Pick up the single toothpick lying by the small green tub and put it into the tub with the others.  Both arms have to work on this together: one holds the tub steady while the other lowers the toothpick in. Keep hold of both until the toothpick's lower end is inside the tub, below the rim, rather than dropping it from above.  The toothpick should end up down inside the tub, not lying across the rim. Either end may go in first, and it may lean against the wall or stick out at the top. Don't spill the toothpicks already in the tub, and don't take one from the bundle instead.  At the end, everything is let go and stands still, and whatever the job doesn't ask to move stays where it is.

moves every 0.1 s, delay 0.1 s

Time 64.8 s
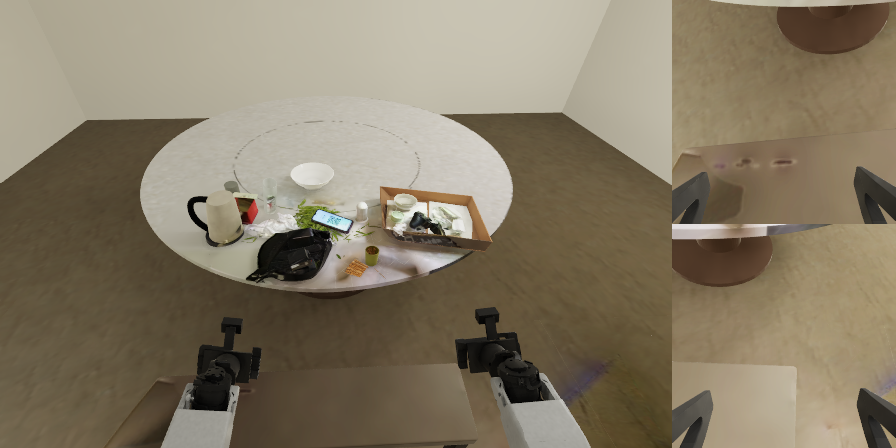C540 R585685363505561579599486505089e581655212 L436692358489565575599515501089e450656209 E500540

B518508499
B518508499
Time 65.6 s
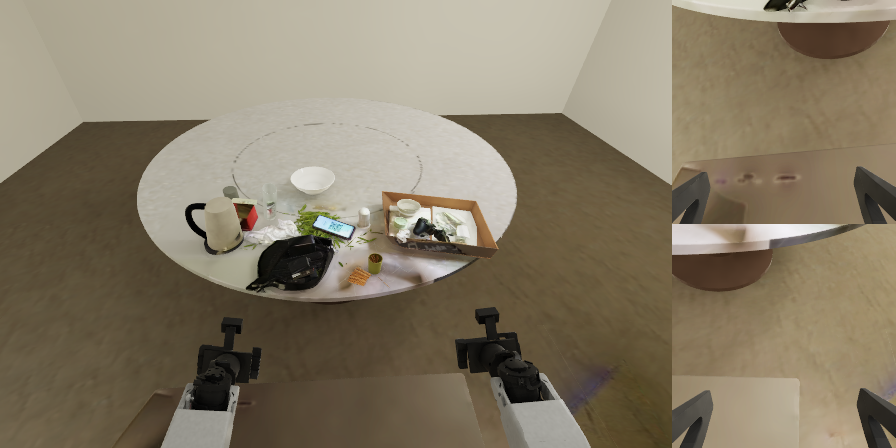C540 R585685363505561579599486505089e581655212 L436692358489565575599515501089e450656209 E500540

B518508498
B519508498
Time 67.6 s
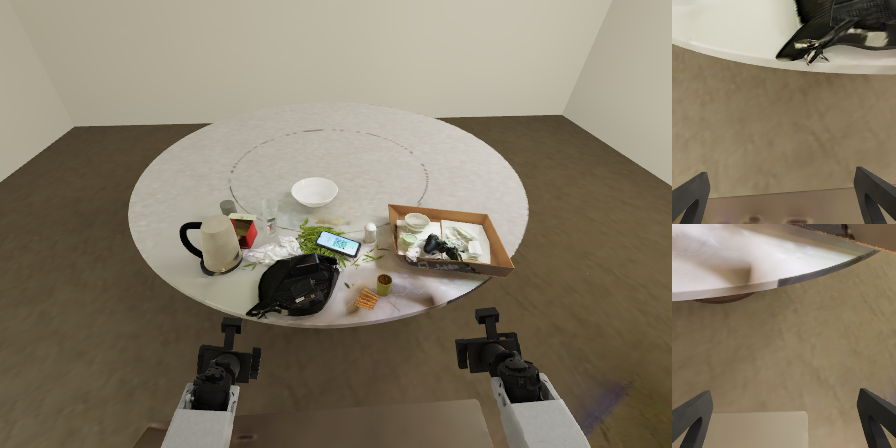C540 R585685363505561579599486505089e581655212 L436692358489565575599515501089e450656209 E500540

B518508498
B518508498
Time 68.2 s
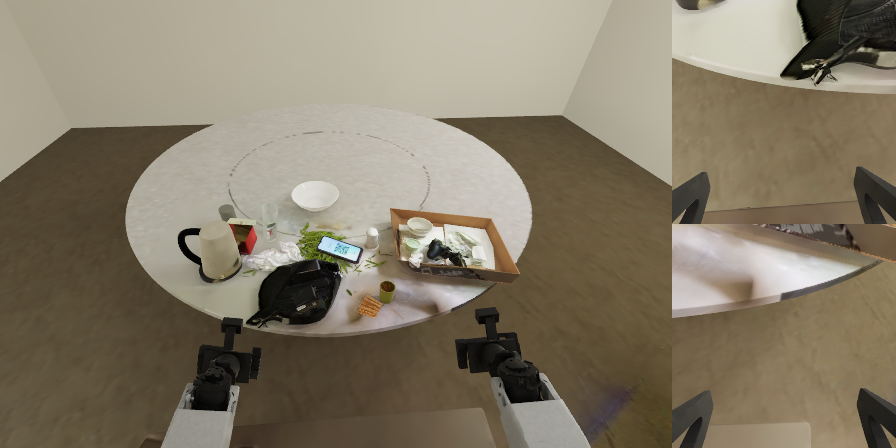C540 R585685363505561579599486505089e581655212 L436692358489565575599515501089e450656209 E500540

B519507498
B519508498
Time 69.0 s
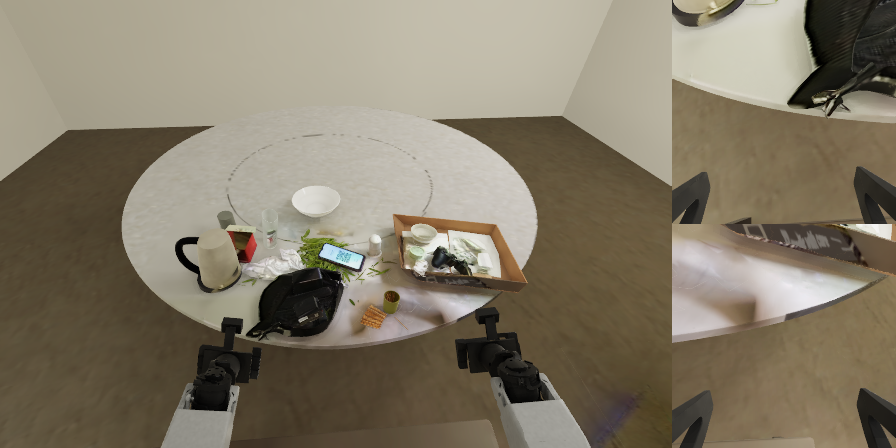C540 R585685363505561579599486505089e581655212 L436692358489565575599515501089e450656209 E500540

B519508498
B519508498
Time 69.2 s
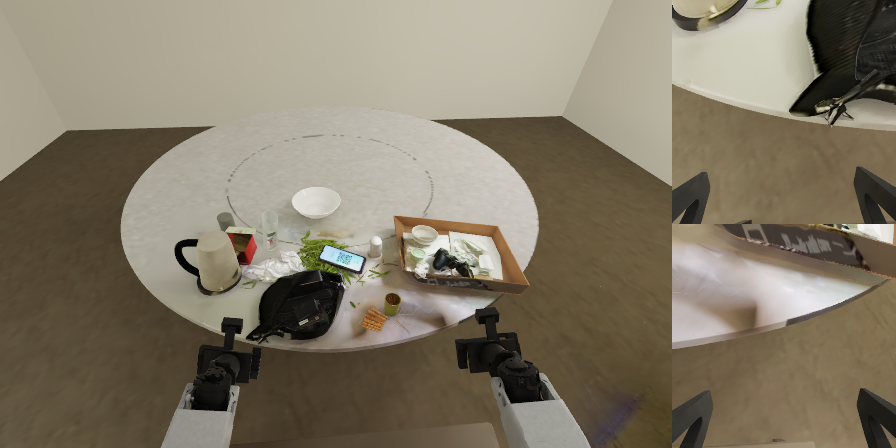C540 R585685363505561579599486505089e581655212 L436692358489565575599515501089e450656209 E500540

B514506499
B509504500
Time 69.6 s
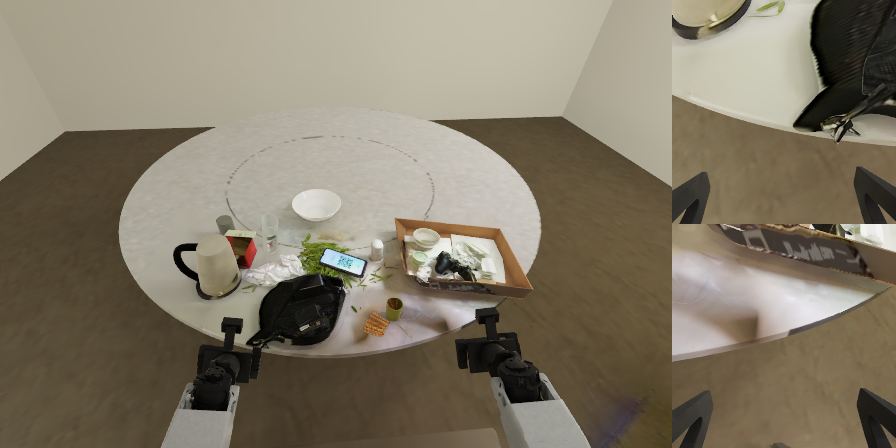C540 R585685363505561579599486505089e581655212 L436691358489565575599515501089e450656209 E500540

hold
hold
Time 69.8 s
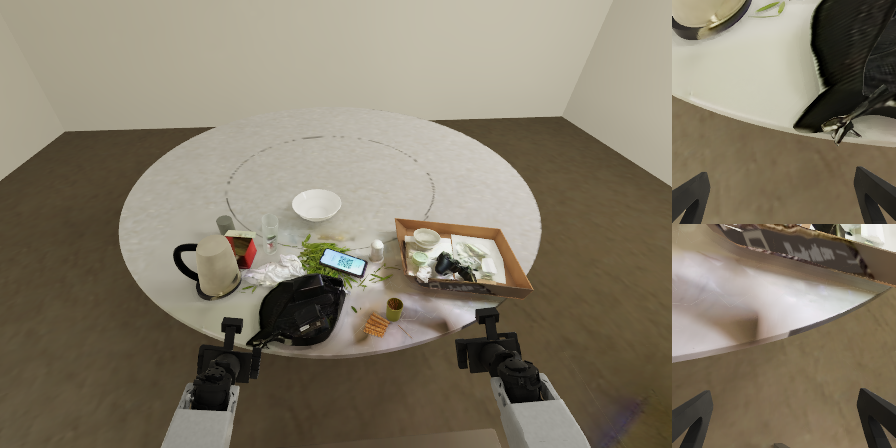C540 R585685363505561579599486505089e581655212 L436691358489565575599515501089e450656209 E500540

hold
R500499503499503504460 L507498500501503499487
R500499506498506509460 L514495501502505498487
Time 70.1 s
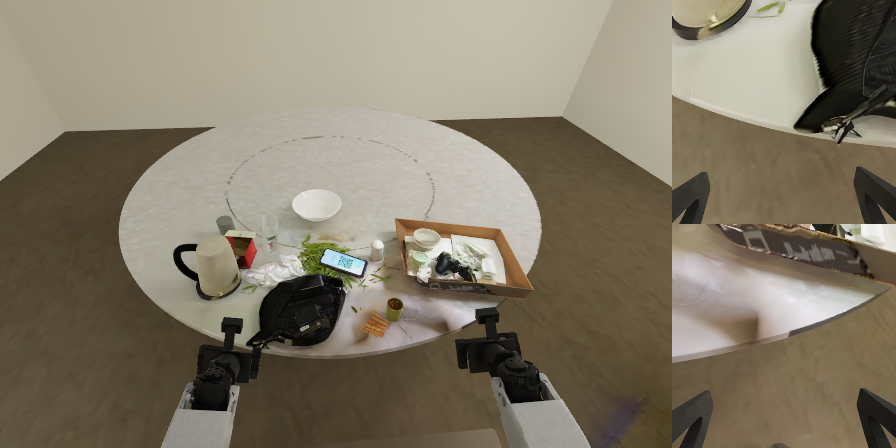C540 R585685363505562579599486504082e581655212 L437691358490565575599515501086e450656209 E500540

R496497510496508513460 L524492503503508497494
R491495513496509514468 L530490504503511497500
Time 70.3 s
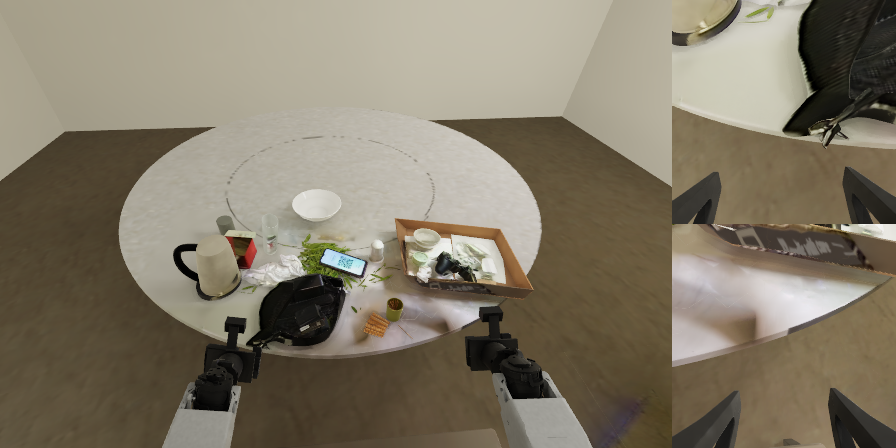C540 R586686364505564577600493500046e577656214 L440691359494564577599513497076e449655208 E500540

R487494515495509514484 L532490505503512497500
R485495515493509514500 L530490506504511497500
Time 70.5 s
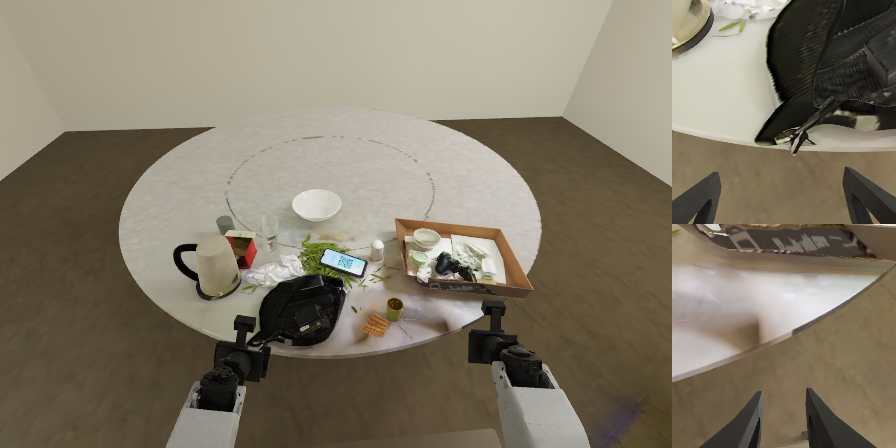C540 R585685366504567574600502493024e571656218 L447689359502563578599511489076e448655208 E500540

R479494518490507513500 L529491506504511496500
R474493521488505511500e558493535 L531490507504511496500
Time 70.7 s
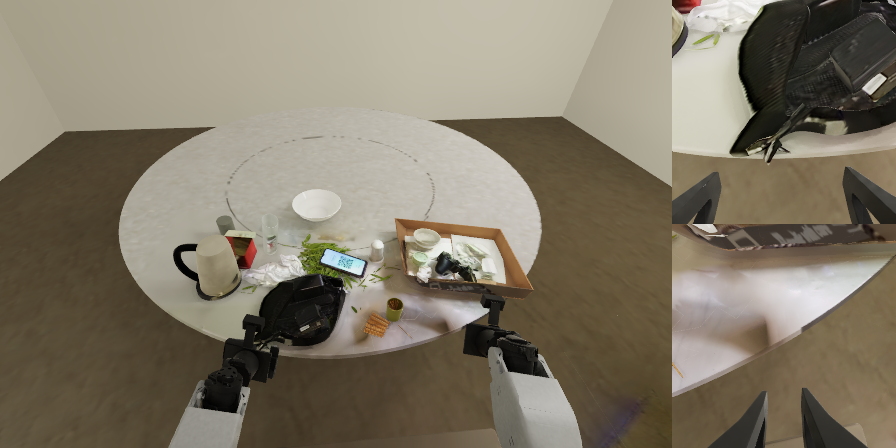C540 R582685368502572570598511486021e566655223 L454688360510561579598509481076e446655208 E500540

R475494520485498504500e595485542 L530491508504511497500
R485497518480495497500e608474554 L531492509504511497500
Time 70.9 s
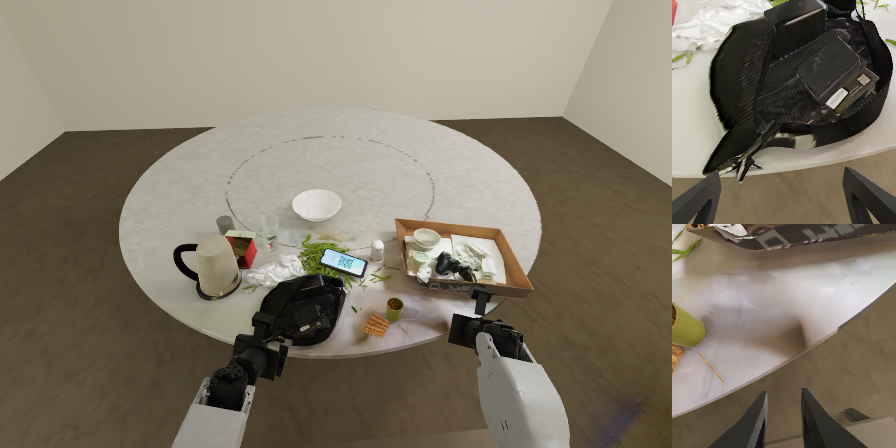C540 R574683372497575567597518485021e571655228 L461686362518558579596506473076e444655210 E500540

R482500516478489494500e614463564 L531494508503511496500
R477500514477484491500e614450573 L531495509503511496500
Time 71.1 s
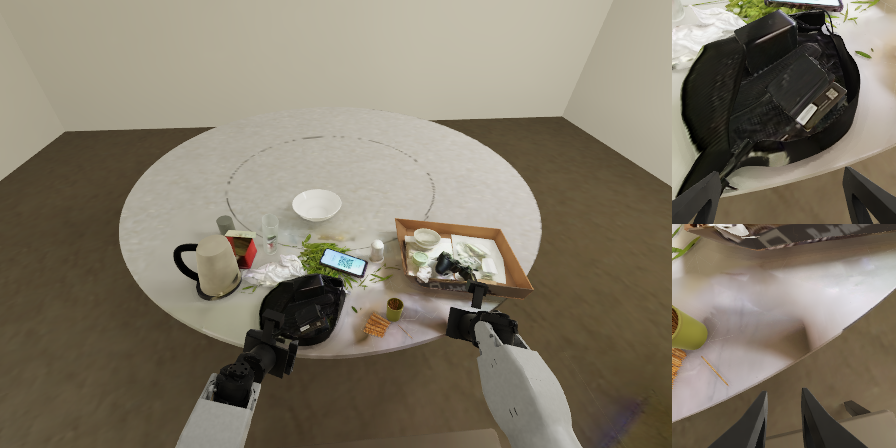C540 R572682374496578563597517485021e581653233 L467685363526555579594505466076e443655211 E500540

R480502511477481488500e612439579 L530495510504511496500
R486505508477478486500e608428584 L530496510504511497500
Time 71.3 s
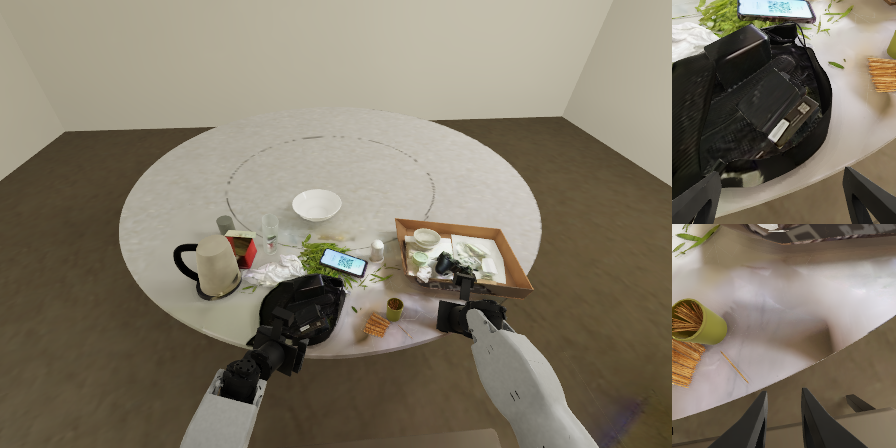C540 R565682376492581558598516491021e590650240 L474684365534553578591503458076e443654214 E500540

R495507506477477483500e602418588 L530497510504511497500
R501508506478476482500e594408592 L531497510504511496500
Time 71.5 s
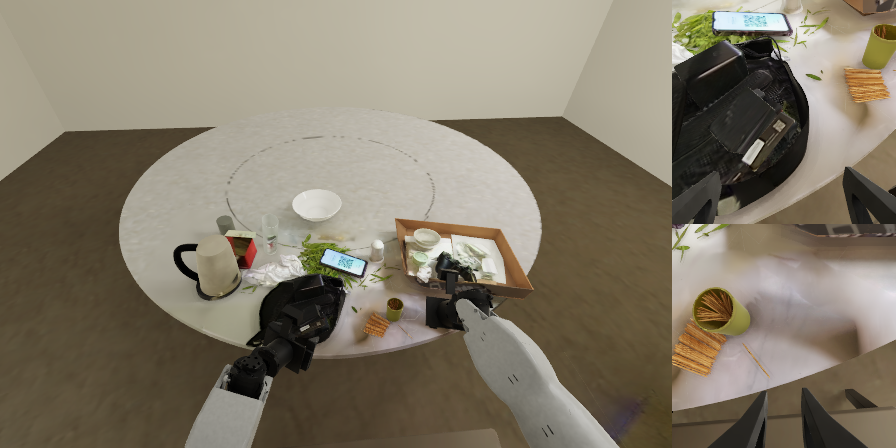C540 R559681378489585552599513499021e599645247 L481684366542550576587502451076e442654217 E500540

R505509505478475481500e585398595 L530498511503511496500
R508511505478473481500e575387599 L530498512503511496500
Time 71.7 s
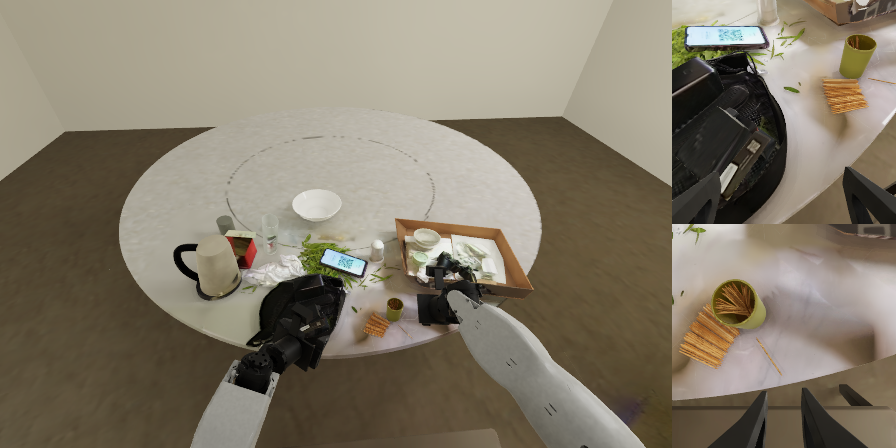C540 R554681379488587547599510507021e606640255 L488683368550546573583500444076e442654220 E500540

R510513504477472480500e565376604 L531498513504511496500
R514514505477470480500e554365609 L530499513504510497500
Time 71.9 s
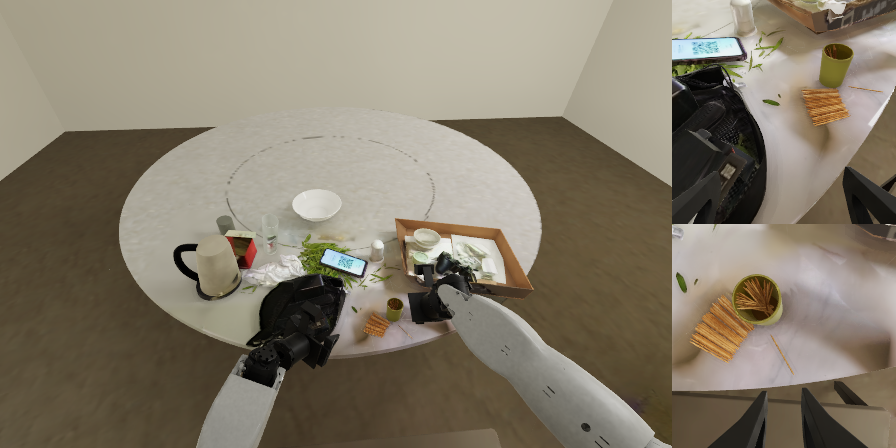C540 R549681379487589543599507515021e610634262 L494684370557543570578500437076e442653225 E500540

R516515505476468479500e541354614 L530501513504511497500
R522516506475467479500e528348616 L530500512504510496500
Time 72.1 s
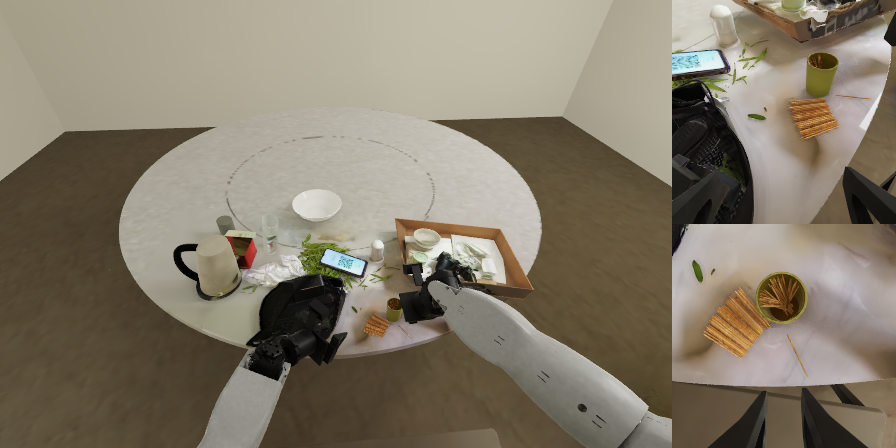C540 R544682379486591539597505524021e613629268 L500684372563540566572500431076e443653229 E500540

R531515507477471479500e523356606 L519498510502506497500
R539516509477472479500e512355604 L516499508502505498500
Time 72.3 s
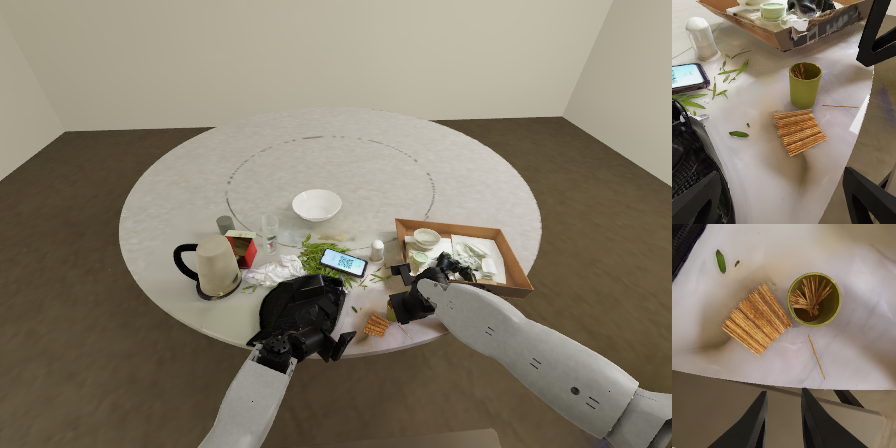C540 R538683378484592534595505532021e614623275 L505685374568538563568500427076e444652234 E500540

R546516511477474479500e503357600 L516501507502506498500
R552514514478476479500e496362594 L515503506501506498500
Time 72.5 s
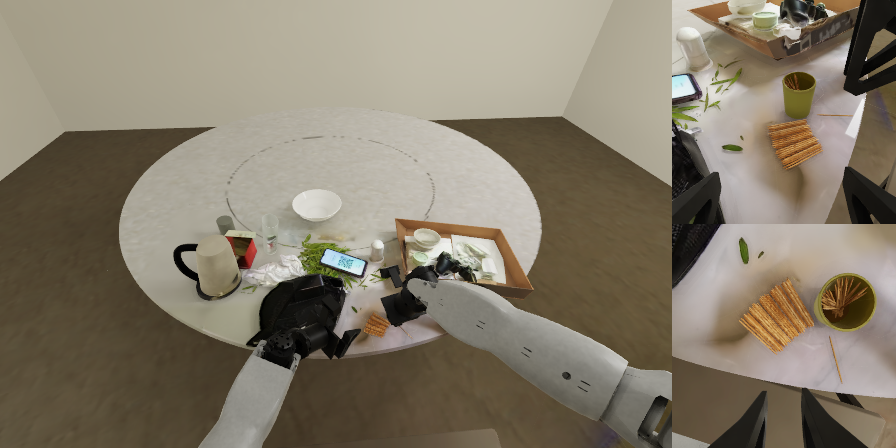C540 R534685377483594529592504539021e614618281 L508685375571536561565500424076e446652236 E500540

R557512517480478479500e490368587 L513499507501504498500
R561507520482481480500e489379577 L510498505501502499500
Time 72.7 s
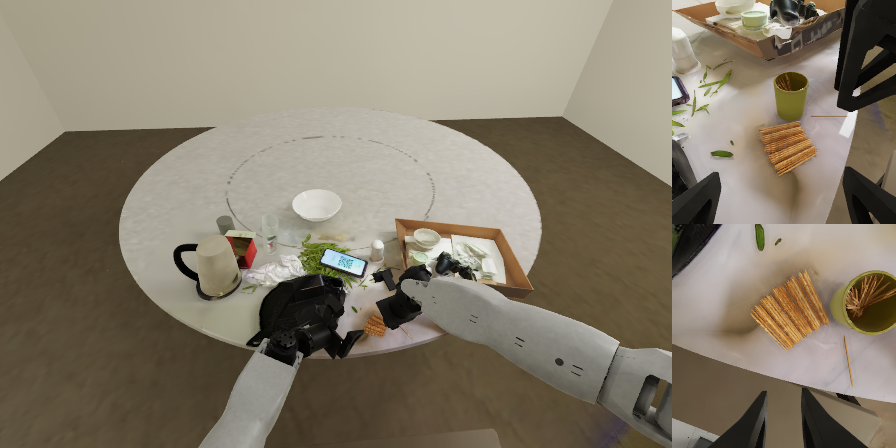C540 R532687376483596524589504546021e614612286 L510686376574535558562500422076e446651239 E500540

R561504522484483482500e487393567 L508498504501502499500
R561501524485486483500e482403557 L508500502501503499500
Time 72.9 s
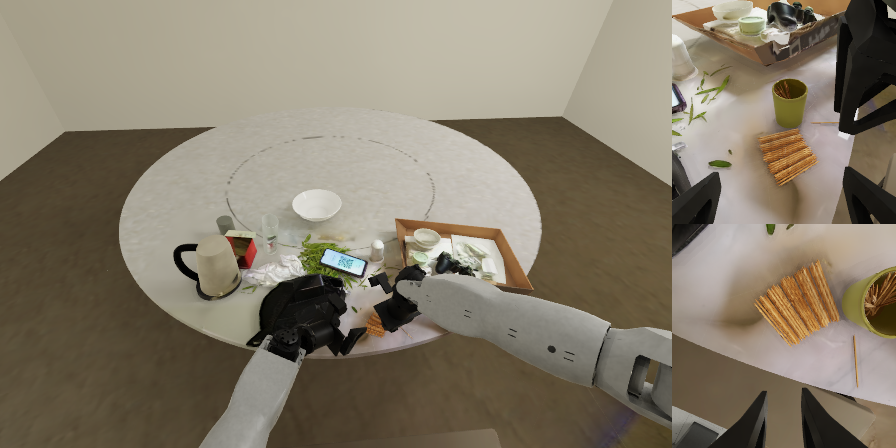C540 R532690375485597518586504551021e613605291 L512685377575534557561500421076e447651241 E500540

R560499526487488484500e476414547 L508502503501503499500
R554496527489490486500e470427537 L508497503501503499500
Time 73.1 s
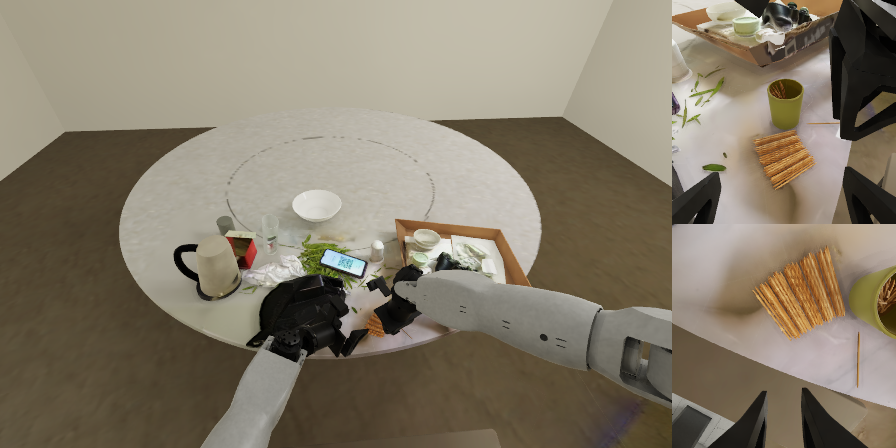C540 R534694374487599512583504556021e611599296 L513689377576533556559500420076e448650242 E500540

R542495529491492488500e464445528 L509492504501503499500
R527493526495495491500e469466518 L507493504e509473511
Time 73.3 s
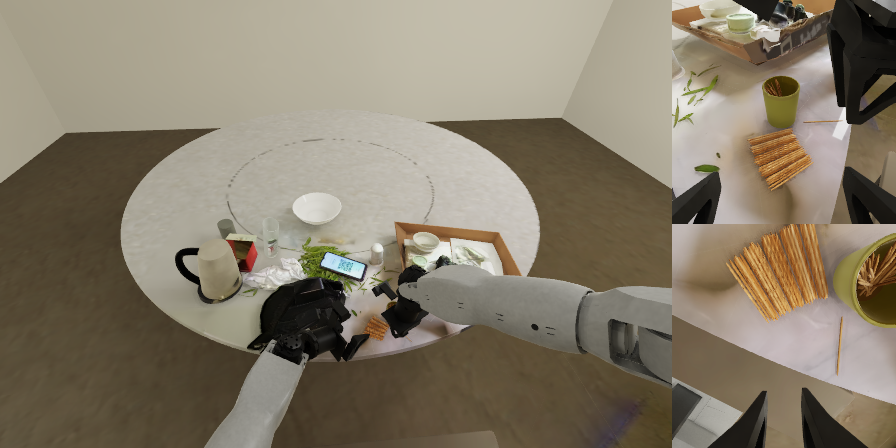C540 R541699376492600505579503561021e607593301 L515692377577532555558500418076e450650244 E500540

R507488516498498495500e480482508 L504495503e507479507
R491491501 L503493501
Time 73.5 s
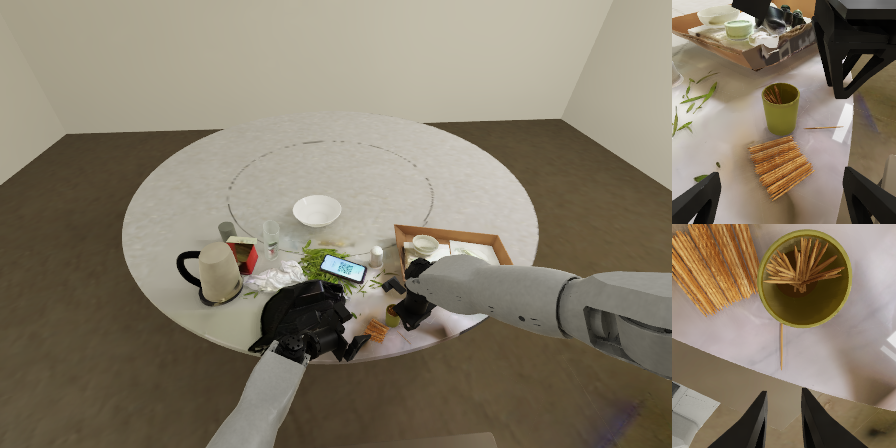C540 R548701382499600504578499562021e603591304 L516696378578532554557500418076e451650246 E500540

R493498496 L502495500
R499501498 L501497499
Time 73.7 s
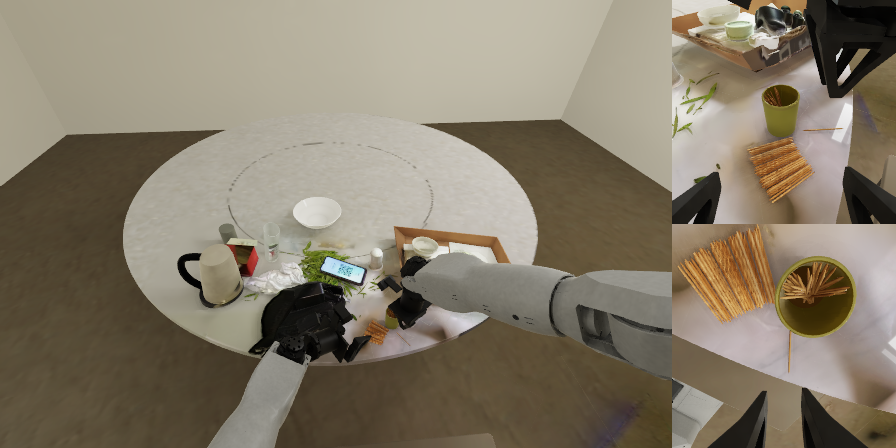C540 R545701383497600504577500563021e601591305 L516696378578532554557500418076e452649246 E500540

R501501498 L501498500
hold
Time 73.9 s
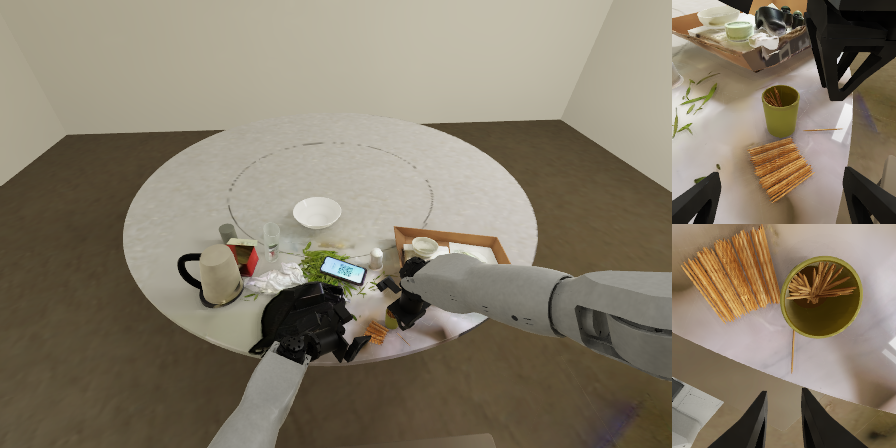C540 R545701382497600503577500564021e601591305 L516696378578532554557500418076e452649246 E500540

hold
R501498501
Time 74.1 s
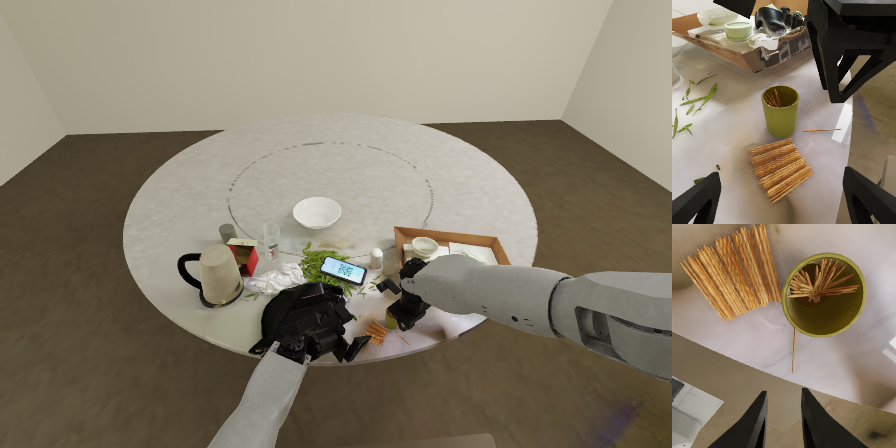C540 R545702382497600503577500564021e601591305 L516696378578532554557500418076e452649246 E500540

R500498501
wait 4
R503507501500500500517
R506514503500501500517
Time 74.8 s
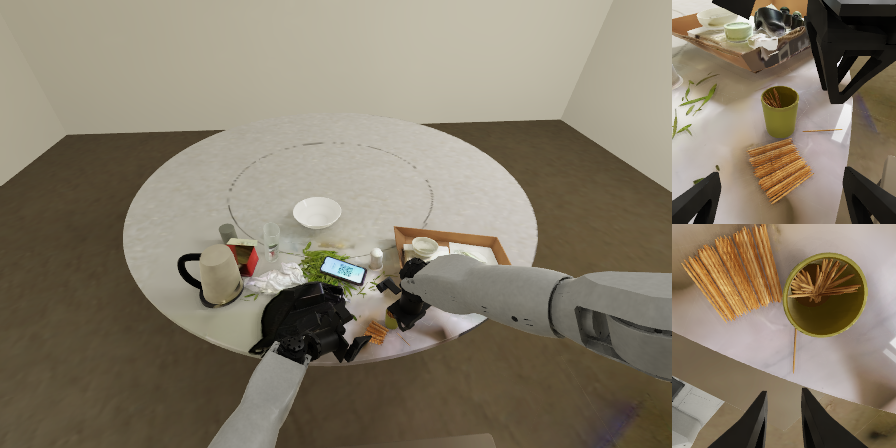C540 R545702382497600503577501564025e601591304 L516696378578532554557500418076e452649246 E500540

R506522502500501499509
R502524499e486526491
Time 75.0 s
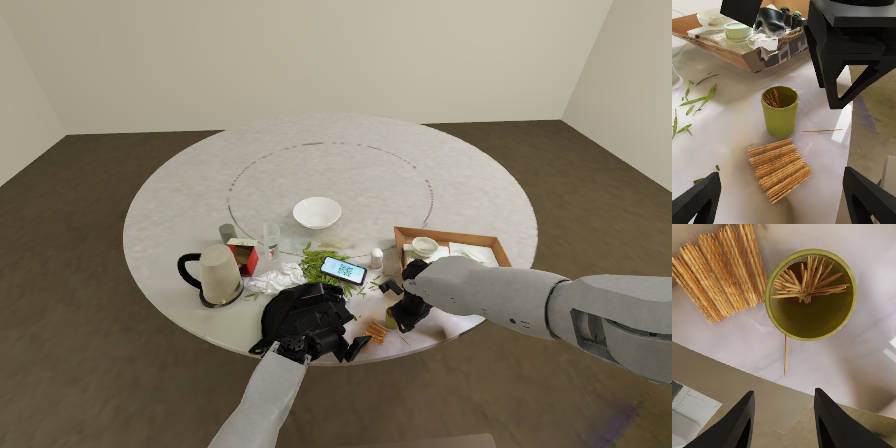C540 R548705383497600503578500563037e599594304 L516696378578532554557500418076e452649246 E500540

R498521498499501499500e486527490
R499521494
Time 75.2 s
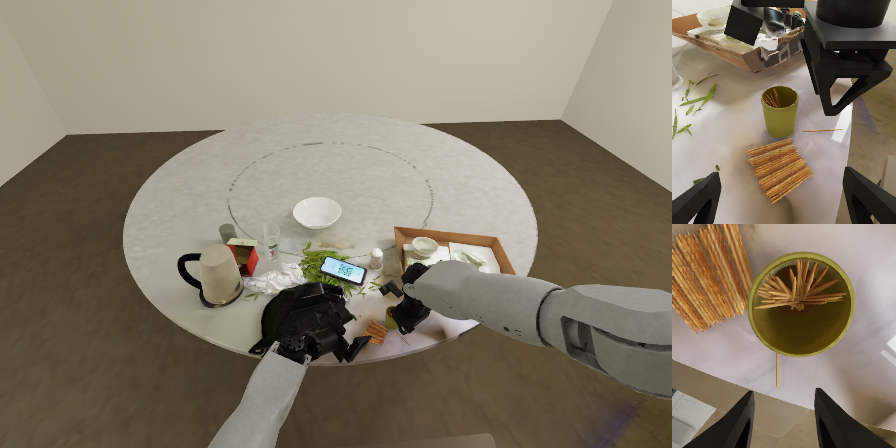C540 R548708384498600504578499563037e597598303 L516696378578532554557500418076e452649246 E500540

R501515494
R500509499e493511494
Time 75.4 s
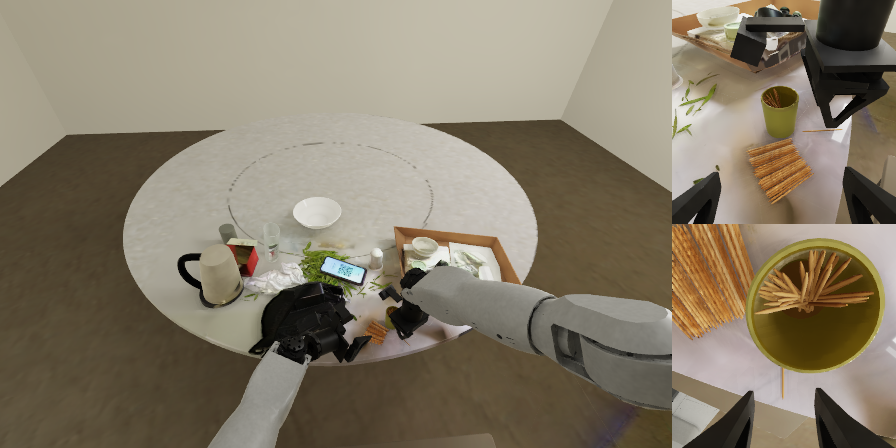C540 R548713382498600502579500562037e595601301 L516696378578532554557500418076e452649246 E500540

R499506501e493512494
R500508499
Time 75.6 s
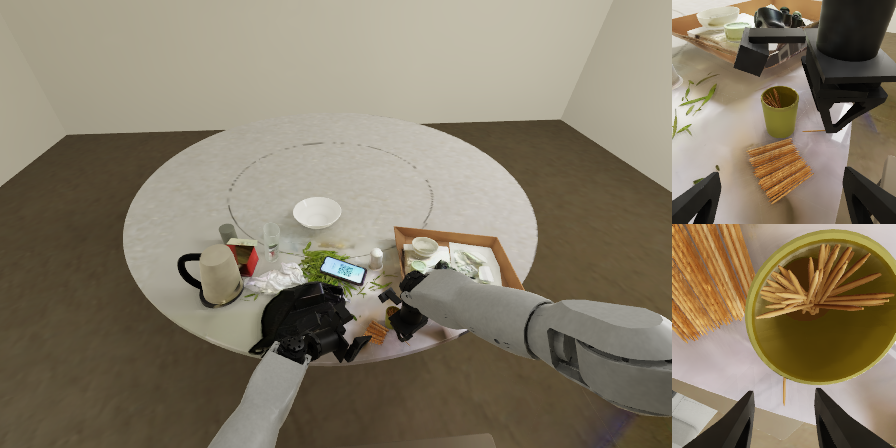C540 R548714383498600503578500562037e594603300 L516696378578532554557500418076e452649246 E500540

R500510496
R500510497
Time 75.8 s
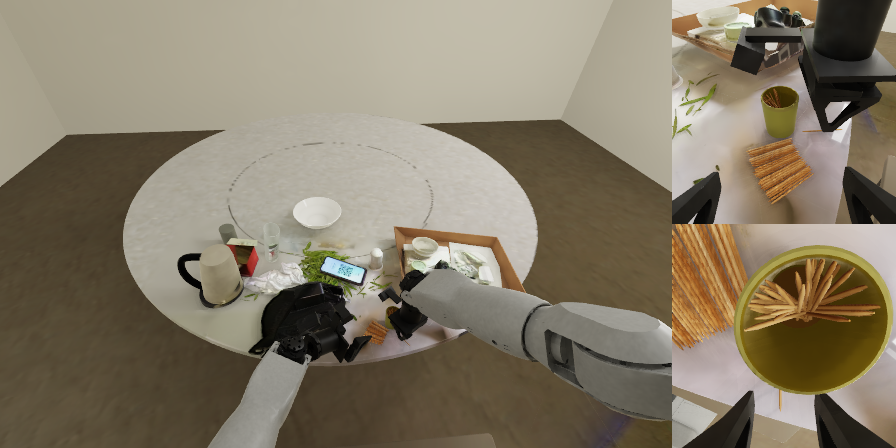C540 R548715383498600503579500562037e593605300 L516696378578532554557500418076e452649246 E500540

R499508499
R498504500e493509495
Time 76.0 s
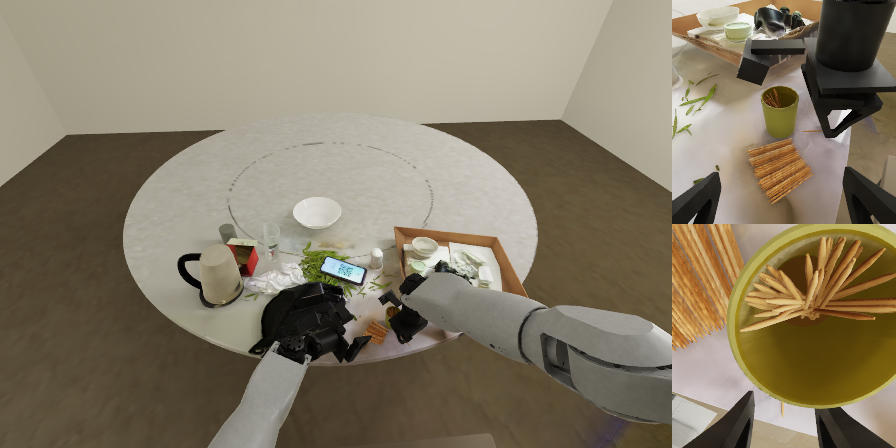C540 R548717383498600502579500562037e591606299 L516696378578532554557500418076e452649246 E500540

Re496508495
R500503496
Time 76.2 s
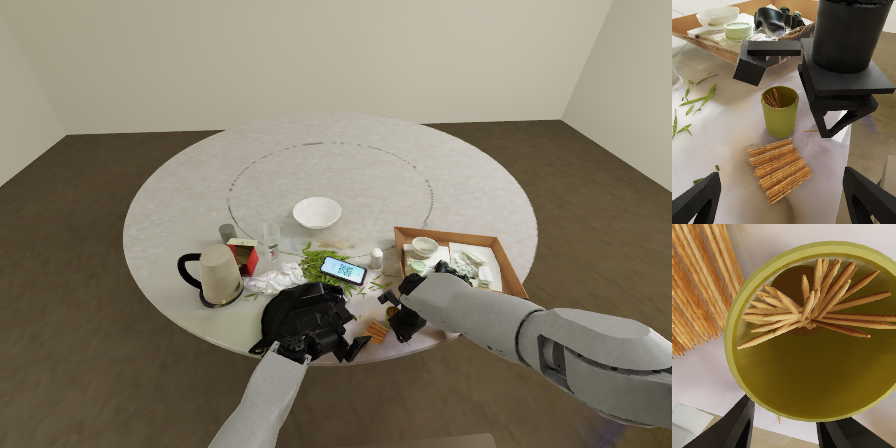C540 R547717384498600503578499562037e590607299 L516696378578532554557500418076e452649246 E500540

R502503496
hold
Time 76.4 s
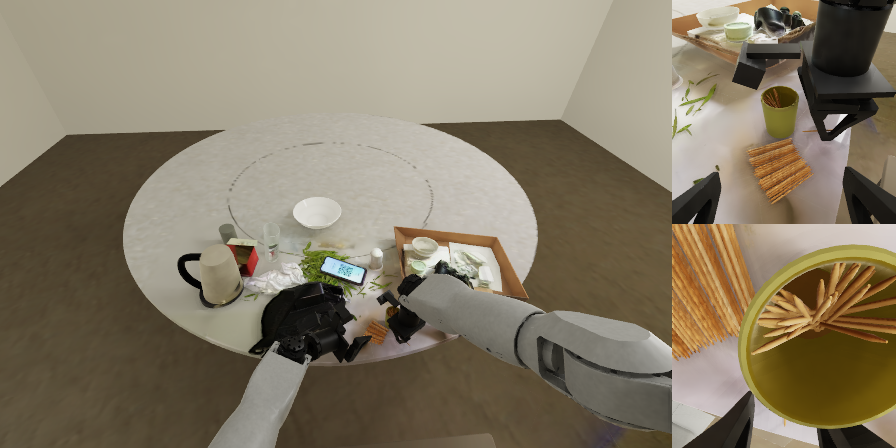C540 R547718383498600503578500562037e590608298 L516696378578532554557500418076e452649246 E500540

hold
hold
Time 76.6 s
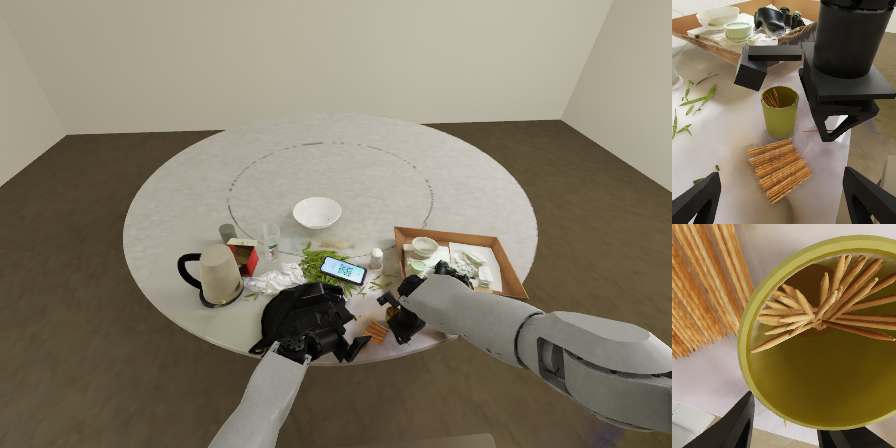C540 R547718383498600503578500562037e590608298 L516696378578532554557500418076e452649246 E500540

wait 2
R500502500
R500505500
R500507500
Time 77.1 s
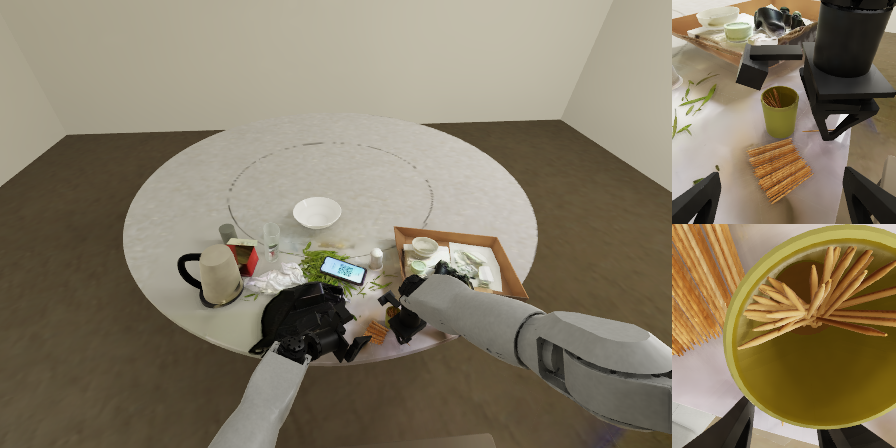C540 R548718383499600502579500562037e590608298 L516696378578532554557500418076e452649246 E500540

R496504499
R495503499
